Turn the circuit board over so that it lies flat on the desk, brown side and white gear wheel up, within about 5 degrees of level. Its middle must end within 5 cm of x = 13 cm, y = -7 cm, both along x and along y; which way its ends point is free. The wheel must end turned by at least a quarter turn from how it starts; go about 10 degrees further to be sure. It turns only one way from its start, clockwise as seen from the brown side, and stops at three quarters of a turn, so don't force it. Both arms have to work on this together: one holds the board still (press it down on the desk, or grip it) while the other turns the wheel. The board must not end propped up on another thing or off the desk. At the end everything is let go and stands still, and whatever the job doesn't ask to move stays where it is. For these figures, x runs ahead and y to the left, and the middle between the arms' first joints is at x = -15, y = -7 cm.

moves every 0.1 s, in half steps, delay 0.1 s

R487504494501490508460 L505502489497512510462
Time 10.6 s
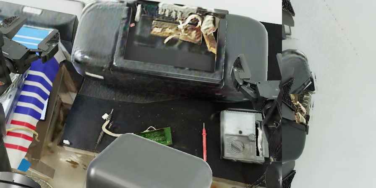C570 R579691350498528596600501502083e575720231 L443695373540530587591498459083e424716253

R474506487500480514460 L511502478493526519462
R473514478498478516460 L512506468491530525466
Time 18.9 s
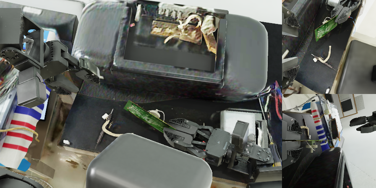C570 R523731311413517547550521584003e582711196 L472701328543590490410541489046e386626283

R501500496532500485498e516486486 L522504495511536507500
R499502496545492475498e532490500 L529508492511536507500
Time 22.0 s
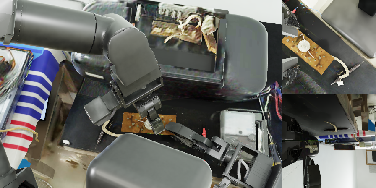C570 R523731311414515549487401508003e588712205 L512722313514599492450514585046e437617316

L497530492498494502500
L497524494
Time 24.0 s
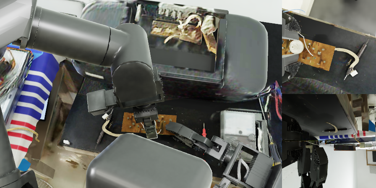C570 R524731311414516549486401508003e588712205 L513731311513599492501508600030e441623319

L500500500511580494490
L500500500511580492490
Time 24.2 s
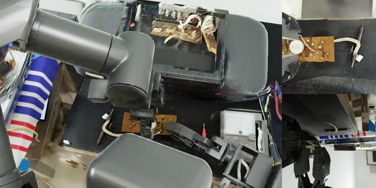C570 R524731311415516549486401508003e588712205 L513731311513599492530504595030e440624319

L498500498511580492490
L498500498513580492490
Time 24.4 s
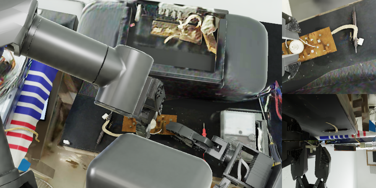C570 R524731311415516549486401508003e588712205 L513731311513599491556500583030e438622318

L498500498513580492490
L496500501511572494490
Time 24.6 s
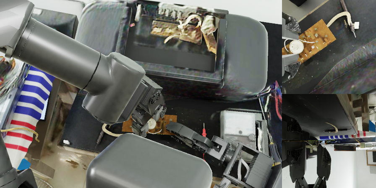C570 R524731311415516549486401508003e588712205 L512731311513599492577495563030e436619317

L496500501509564495490
L498500500508552497490
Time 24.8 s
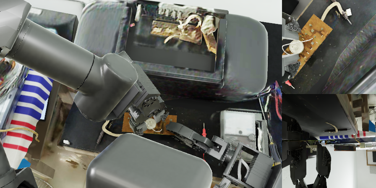C570 R524731311414516549486401508003e588712205 L512731311513599492590491543030e435617316

L498500500506542497490
L500500500504524497490
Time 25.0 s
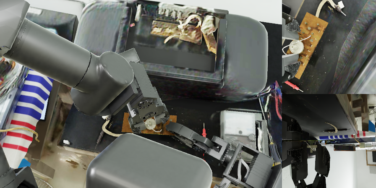C570 R524731311414516549486401508003e588712205 L512731311513599492595490528030e435616315

L500500500500508498490
hold
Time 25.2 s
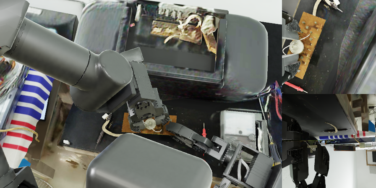C570 R524731311414516549486401508003e588712205 L512731311513599492596489525030e435615315

hold
hold
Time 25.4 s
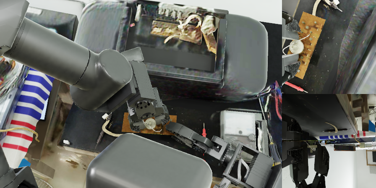C570 R524731311414516549486401508003e588712205 L512731311513599492596489525030e435615315

hold
L500500500500500500520
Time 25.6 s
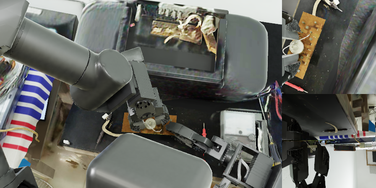C570 R524731311414516549486401508003e588712205 L512731311513599492596489525030e435615315

L500500500500500500520
L498498500500498500517
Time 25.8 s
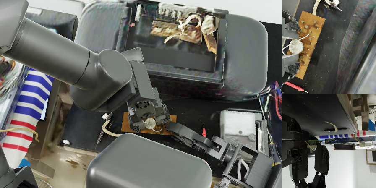C570 R523730311414514549488401507003e588712205 L512731311513599492596489525042e435615315

R502508502 L498498500500498500508
R502508502 L498498502498480502500
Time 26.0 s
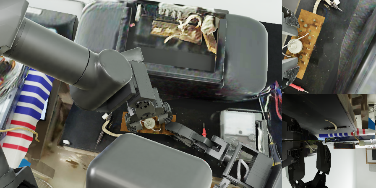C570 R523730311414514549488401508003e587712205 L512731311513599491596489525048e435615315

R502504500 L500500502496462503500
R502504500 L502498498493440505500
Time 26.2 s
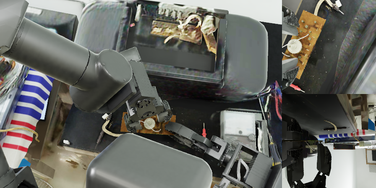C570 R523730311414515549487401508003e587712205 L512731312514599492593490535049e435615315

R502504502 L499500494489424508500
R502504502 L499500494489420508526
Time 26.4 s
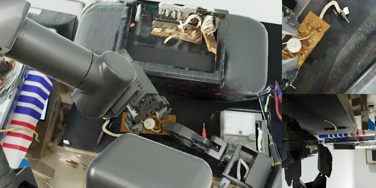C570 R523730310414515549487401508003e587712205 L512731312514599492578494563049e437616316

R502504502 L501500496489418508526
R502504502 L504498497489430506521
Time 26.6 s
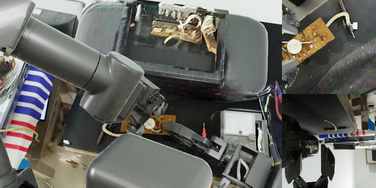C570 R523730310414515549487401508003e587712205 L512731312513599493555498583066e438618317

R504504501 L503498495490442503509
R504504499 L500508502492452503500
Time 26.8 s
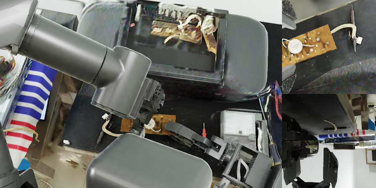C570 R523730311414515549487401508003e587712205 L512730312514599493536501593076e440620318

R502504502 L498518502493462505500
R502504502 L498522502495474505500
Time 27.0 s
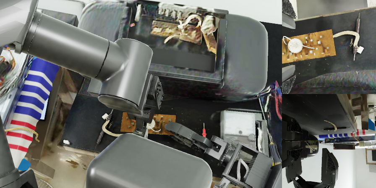C570 R523730311414515549487401508003e587712205 L513732312514599493523504597076e441622319

R504504501 L498520500496486503500
R502504502 L498518498498490502500
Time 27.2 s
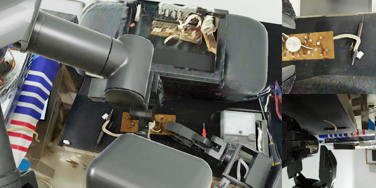C570 R523730311414515549487401508003e587712205 L512734313514599492517505598076e441624319

R502504502 L500512498498492502500
R504504499 L499512496
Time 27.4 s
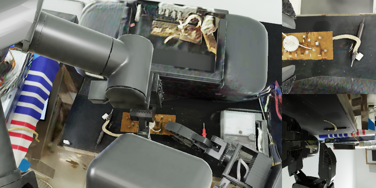C570 R523730311414515549487401508003e587712205 L512735312513599492514506599076e442624320

R504504501 L500514498498496500500
R502504502 L498514498
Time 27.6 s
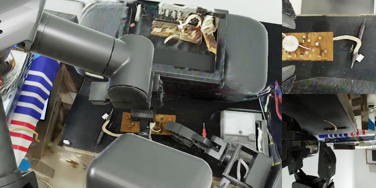C570 R523730311414515549487401508003e587712205 L513736313513599492514506599076e442625320

R502504502 L498508498
R502504502 L500504498
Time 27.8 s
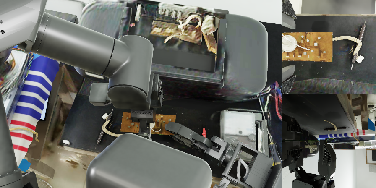C570 R523730311414515549487401508003e587712205 L513737312514599492512506599076e442626320

R504504501 L500504498500500500466
R504504499 L498504498500500500466
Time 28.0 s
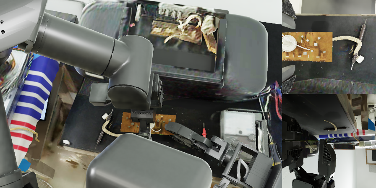C570 R523730311414515549487401508003e587712205 L513737313514599492512506599073e442626320

R502504500 L498502498500500502470
R502504500 L498502498500500502484
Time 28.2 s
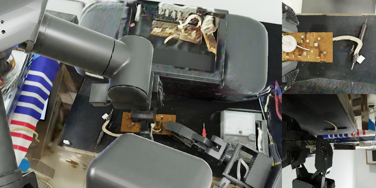C570 R523730311414515549487401508003e587712205 L513737312514599492512506599057e442626320

L498502498500500500485e496508503
L498500498500500500485
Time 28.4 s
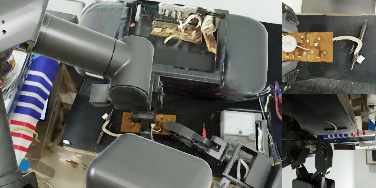C570 R523730311414515549487401508003e587712205 L513737312514599492512506599057e443626320

hold
hold
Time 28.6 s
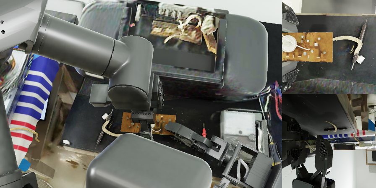C570 R523730311414515549487401508003e587712205 L513737312514599492512506599057e442627320

hold
R502502500500500500519
R502502500500500500519
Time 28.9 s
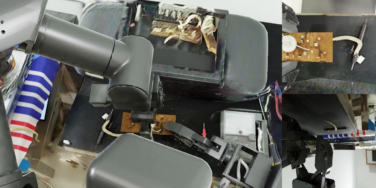C570 R523730311414515549487401508005e587712205 L513737312514599493512506599057e442627320

R502502500500500498516
R504500499500500498507
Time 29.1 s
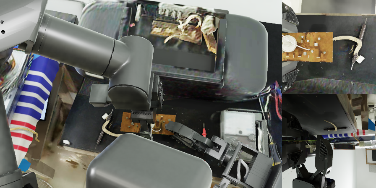C570 R523731311414515549487401508019e588712205 L513737312514599493512506599057e442627320

R523498489
R537494477
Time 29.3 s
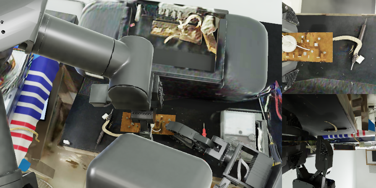C570 R524730310414515549487401508020e588712204 L513737312514599493512506599057e442627320

R550494469503508504500
R554490464505516507500
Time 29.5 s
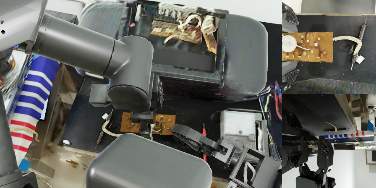C570 R529729307415513551488401506020e589710200 L513737312514599493512506599057e442627320

R555494460505520507500 L511506492501500504490
R553492458505520507500e482464426 L520510487503498508490
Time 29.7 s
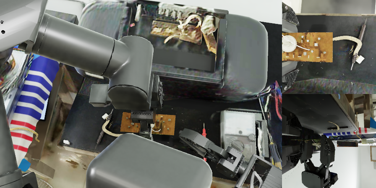C570 R535728303418509557492400505020e587707193 L513738312512599493512506599057e444627320

R547492459505520507500e482462430 L537522477505498509490
R541496460505520507500 L545532474505498509490
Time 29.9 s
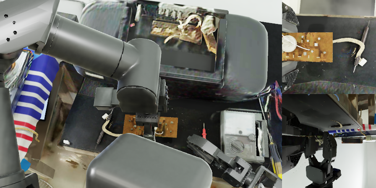C570 R540727299422506562495400503020e584704187 L516739310509599495510504599057e451627321

R523498477503512506500 L544546472505498509490e579544503
R509502493e508484487 L539554478505498509490e571558502
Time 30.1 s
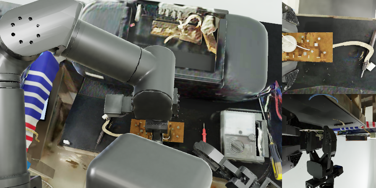C570 R542727296425503566498400502020e583702183 L521743308506600498510502600057e458631321

Re522488497 L526548482503498510490
L517538490503498510490
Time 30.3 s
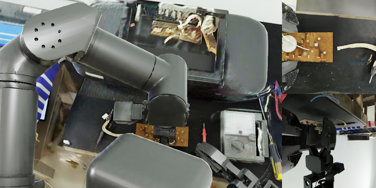C570 R543727297426503567498400502020e584701182 L524748305503600499509501600057e464635321

R496498499 L506526499503498506490
L502520500e501544504
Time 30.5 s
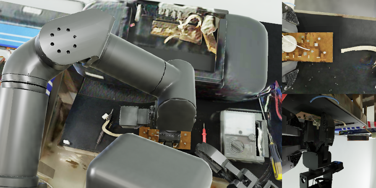C570 R543727297426503567498400502020e584700182 L525751305500600500509500600057e467638321

L500510502e489546506
L504506499
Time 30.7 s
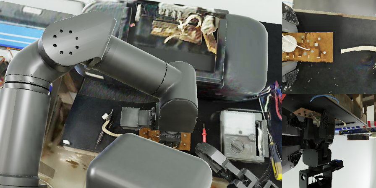C570 R543726297426503567498400502020e584700182 L524752305500600500509500600057e467640321

Re514492498 L502506502500498500515
Re516490498 L502506502500500500515
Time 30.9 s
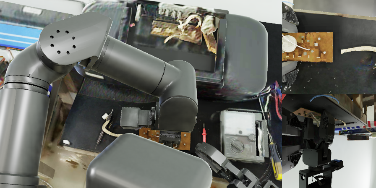C570 R543726297426503567498400502020e585700181 L524752305500600500508500600058e466643321

L502504502500500500512e492530501
L500498500500500500506e490530503
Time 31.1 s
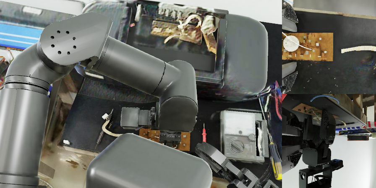C570 R543727297425503567498400502020e586699181 L524752306500600500509500600070e466645321

L502478498
L502456500
